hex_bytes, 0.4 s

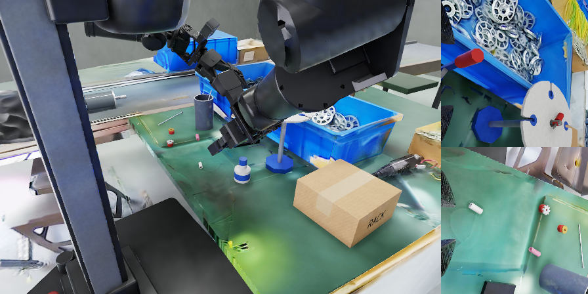R -2 426 723, -36 71 60, 78 -12 61, 35. L 67 335 942, 77 58 -27, -47 22 -86, 67. Camera 523, 0 50 86, 100 0 0

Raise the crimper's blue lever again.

65E98062DA229457C190054A955917ACE64A2D7070
